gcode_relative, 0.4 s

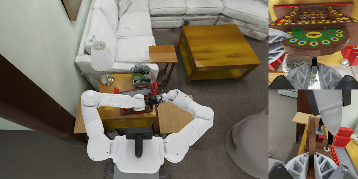R 419 -52 230, -1 87 -49, 98 10 17, 10. L 446 3 272, 51 5 -86, -9 100 1, 7. Camera -98 8 1389, 50 1 -87, 0 -100 -1

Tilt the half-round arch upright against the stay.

T1 G91 G1 X-0.3 Y0.0 Z-1.3 A-0.1 B0.1 C-0.1 S0.0
T2 G91 G1 X0.9 Y0.1 Z-8.3 A0.1 B-0.1 C0.0 S0.8
